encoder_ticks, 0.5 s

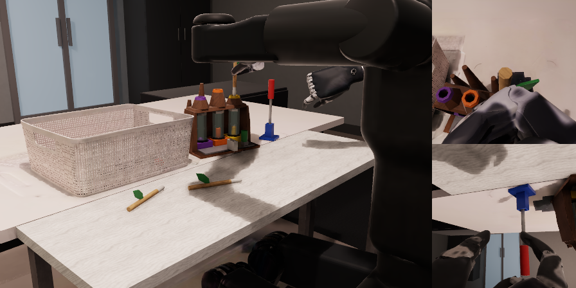R joints -46 -81 69 -25 -75 5 1, 419 -281 123, 74 -20 -65, 26 97 0, 34, tips 7 92 171, 8 147 180, -12 101 122, -23 102 122, -37 101 124. L joints -89 9 -81 28 75 -5 -5, 590 -148 212, 75 1 -66, 2 -100 0, 8, tips 29 116 161, 30 150 165, 30 111 106, 50 114 101, 65 118 97. Camera -250 746 357, 69 -67 -28, -70 -72 0
1529,1125,2838,1767,1195,2109,2058,34,7,92,171,8,147,180,-12,101,122,-23,102,122,-37,101,124,1035,2149,1128,2363,2901,1988,1994,8,29,116,161,30,150,165,30,111,106,50,114,101,65,118,97

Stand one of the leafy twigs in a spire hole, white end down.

1529,1125,2838,1767,1195,2109,2058,40,7,93,171,8,147,180,-12,101,122,-23,102,122,-37,101,124,1039,2147,1126,2367,2902,1988,2002,0,29,115,161,30,150,165,30,111,106,50,114,101,65,118,97
